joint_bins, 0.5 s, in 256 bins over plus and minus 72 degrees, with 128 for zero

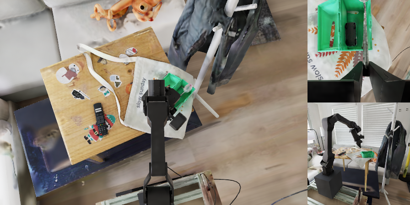R joints -15 100 84 -57 15 41, 361 -141 142, 21 -33 -92, -85 -53 0, 6. Camera 113 -19 1105, 29 -7 -96, -26 -96 0

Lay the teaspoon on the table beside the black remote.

130 123 124 131 132 129 4
